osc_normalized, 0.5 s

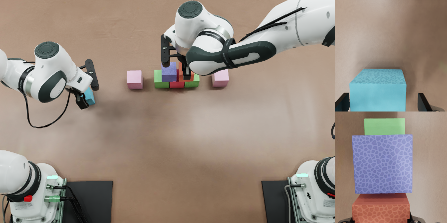R 425 -45 97, 0 -1 -100, 100 1 0, 57. L 342 381 37, 0 -1 -100, -96 -29 1, 89. Camera -98 24 1029, 35 1 -94, -1 -100 -1

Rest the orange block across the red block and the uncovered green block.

[0.003, -0.001, 0.002, 0.000, 0.000, 0.000, 0.63, 0.002, -0.002, -0.001, 0.000, 0.000, 0.000, -0.99]
